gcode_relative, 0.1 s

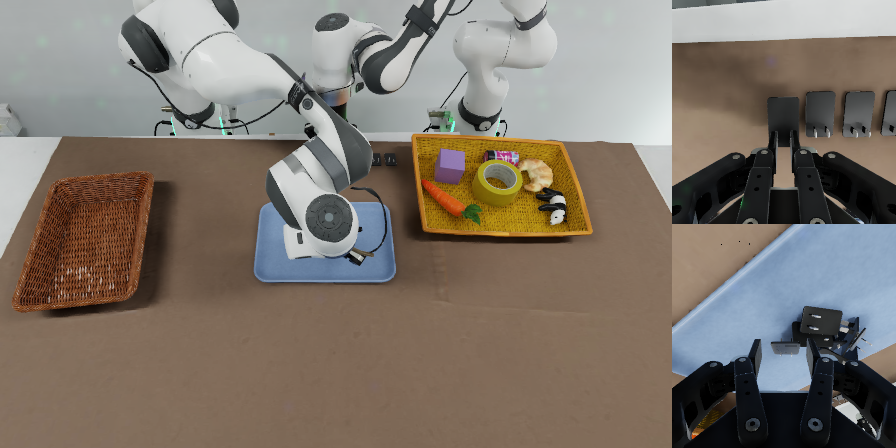R 504 -14 47, -43 7 -90, -55 -81 20, 47. L 209 -25 39, 10 0 -100, 5 100 1, 15. Camera 1033 -45 868, -58 3 -81, 2 100 2

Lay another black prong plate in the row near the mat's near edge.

T1 G91 G1 X-0.9 Y0.0 Z-1.5 A0.0 B0.0 C0.0 S47.5
T2 G91 G1 X0.2 Y-0.1 Z-2.6 A0.0 B0.0 C0.0 S0.1
